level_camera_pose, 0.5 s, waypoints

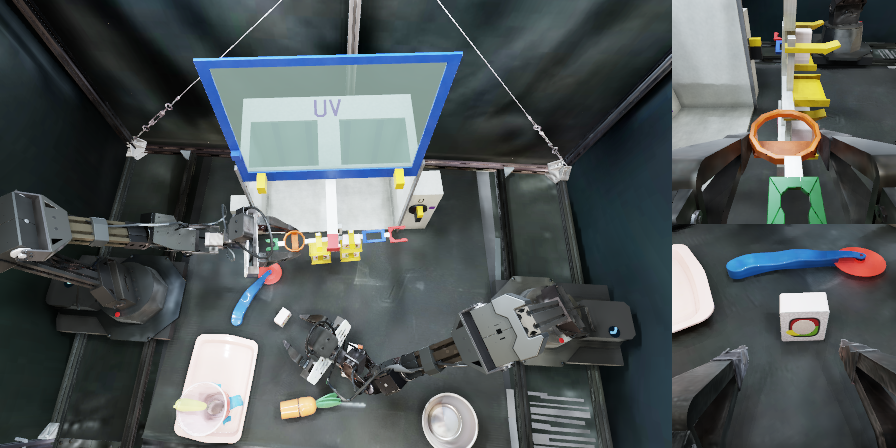R -88 969 141, -79 34 51, 55 1 84, 61. L -85 841 313, 96 26 8, 7 3 -100, 45. Camera 1000, 1 92 39, 100 -1 0
R478742285421534551555501584061 L479710328596526508507503400045

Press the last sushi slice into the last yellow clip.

R478741287422533552556501583062 L479710329596525508508503400000
